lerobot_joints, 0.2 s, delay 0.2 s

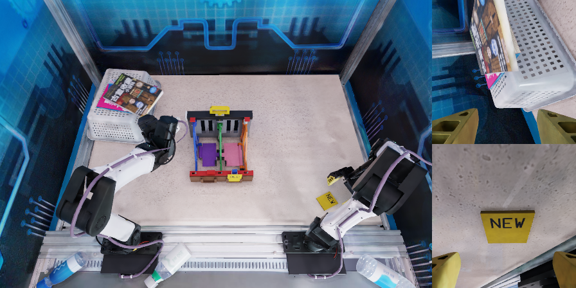R joints -43 99 57 -70 -9 20, 161 -415 53, -18 37 -91, -90 -43 0, 72. L joints -24 85 44 3 -51 57, 381 267 166, 77 49 -40, -34 -22 -91, 46. Camera -151 12 970, 49 1 -87, 0 -100 -1
{"right_j1.pos": -42.5, "right_j2.pos": 99.4, "right_j3.pos": 57.3, "right_j4.pos": -70.2, "right_j5.pos": -9.0, "right_j6.pos": 20.2, "right_grip.pos": 78, "left_j1.pos": -24.4, "left_j2.pos": 85.3, "left_j3.pos": 43.7, "left_j4.pos": 2.7, "left_j5.pos": -50.6, "left_j6.pos": 57.4, "left_grip.pos": 49}

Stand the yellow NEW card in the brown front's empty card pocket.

{"right_j1.pos": -42.8, "right_j2.pos": 99.7, "right_j3.pos": 57.3, "right_j4.pos": -69.0, "right_j5.pos": -8.5, "right_j6.pos": 19.4, "right_grip.pos": 77, "left_j1.pos": -23.8, "left_j2.pos": 84.7, "left_j3.pos": 43.5, "left_j4.pos": 5.8, "left_j5.pos": -49.6, "left_j6.pos": 60.8, "left_grip.pos": 48}
